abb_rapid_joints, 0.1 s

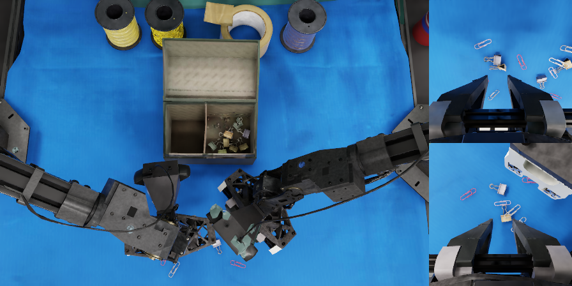R joints 14 16 27 33 26 -54, -147 -51 37, -32 35 -88, 76 65 -2, 24. L joints -23 24 7 0 58 -120, -168 70 41, 0 -1 -100, 13 -99 1, 27. Camera -159 11 781, 23 -2 -97, 1 -100 2
T_ROB_R: MoveAbsJ [13.6,16.1,26.6,32.6,26.2,-53.6], vmax, fine, tool0;
T_ROB_R: g_MoveTo 24.2;
T_ROB_L: MoveAbsJ [-22.7,23.9,7.3,0.3,58.4,-120.3], vmax, fine, tool0;
T_ROB_L: g_MoveTo 27.0;

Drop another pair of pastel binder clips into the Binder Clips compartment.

T_ROB_R: MoveAbsJ [13.5,16.1,26.2,33.5,26.0,-54.8], vmax, fine, tool0;
T_ROB_R: g_MoveTo 24.0;
T_ROB_L: MoveAbsJ [-22.5,24.3,7.4,0.0,58.9,-122.1], vmax, fine, tool0;
T_ROB_L: g_MoveTo 27.9;
